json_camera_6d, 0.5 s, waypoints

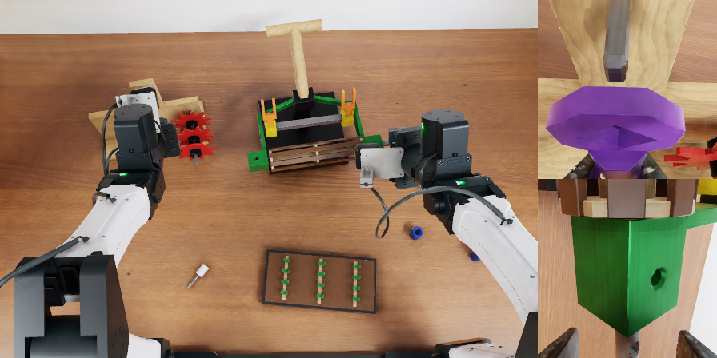R 232 -66 831, -16 -38 91, -12 -91 -40, 46. L -225 -106 867, -15 -51 85, 98 -17 7, 17. Camera 881, -2 -37 -93
{"right": {"position": [0.232, -0.066, 0.831], "rotation": [-0.980, 0.170, -0.101, -0.117, -0.910, -0.399], "gripper": 0.046}, "left": {"position": [-0.225, -0.106, 0.867], "rotation": [-0.111, -0.841, -0.530, 0.983, -0.171, 0.065], "gripper": 0.017}}

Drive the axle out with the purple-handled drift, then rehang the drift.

{"right": {"position": [0.232, -0.066, 0.831], "rotation": [-0.981, 0.167, -0.100, -0.115, -0.910, -0.398], "gripper": 0.046}, "left": {"position": [-0.227, -0.112, 0.864], "rotation": [-0.116, -0.832, -0.543, 0.983, -0.174, 0.056], "gripper": 0.001}}
